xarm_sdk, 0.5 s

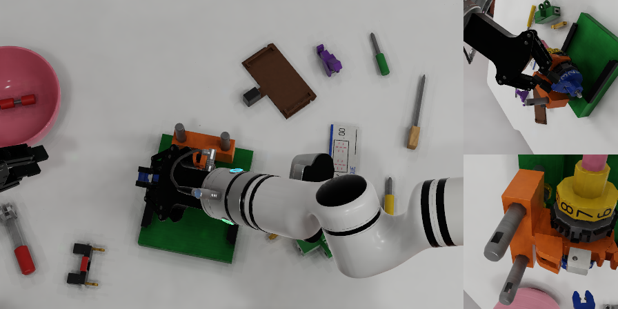R 367 90 125, 38 63 -68, -93 25 -28, 13. L 391 223 152, 37 -76 -53, -23 47 -85, 29. Camera 102 9 1035, 30 -3 -95, -9 -100 0
right.set_servo_cartesian([367.2, 90.1, 125.1, -157.7, 42.4, -89.6])
right.set_gripper_position(172)
left.set_servo_cartesian([391.2, 223.1, 151.6, -121.9, -0.2, -154.1])
left.set_gripper_position(392)

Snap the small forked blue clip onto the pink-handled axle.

right.set_servo_cartesian([378.6, 88.1, 113.2, -158.2, 43.4, -91.2])
right.set_gripper_position(0)
left.set_servo_cartesian([391.1, 223.1, 151.5, -121.9, -0.1, -154.2])
left.set_gripper_position(371)
